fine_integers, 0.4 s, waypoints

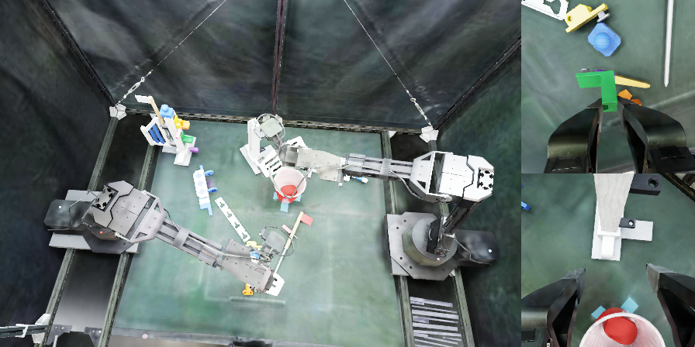R 215 8 141, 42 38 -82, 68 -73 1, 60. L -125 42 80, 17 13 -98, -41 -89 -19, 13. Camera -229 14 984, 42 2 -91, 8 -100 1
21468,799,14059,-26146,-10270,-8280,6034,-12509,4189,8027,-29013,6505,-2019,1262

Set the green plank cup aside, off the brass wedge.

21466,792,14035,-26154,-10264,-8272,6033,-8649,14613,8969,-25246,9552,1771,0
